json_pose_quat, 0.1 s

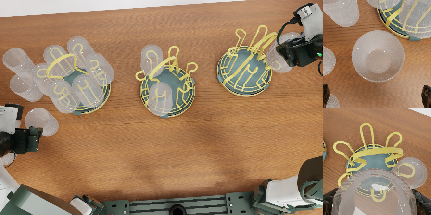R 393 -321 283, 59 23 -77, 40 -92 3, 68. L 246 432 148, 57 -8 -81, -16 -99 -1, 93. Camera 15 32 903, 34 0 -94, -6 -100 -2
{"right": {"position": [0.393, -0.321, 0.283], "rotation": [0.054, -0.920, -0.195, -0.335], "gripper": 0.068}, "left": {"position": [0.246, 0.432, 0.148], "rotation": [0.018, 0.949, -0.080, 0.304], "gripper": 0.093}}

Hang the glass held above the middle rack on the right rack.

{"right": {"position": [0.392, -0.320, 0.278], "rotation": [0.063, -0.921, -0.197, -0.331], "gripper": 0.027}, "left": {"position": [0.243, 0.431, 0.144], "rotation": [0.024, 0.951, -0.075, 0.300]}}
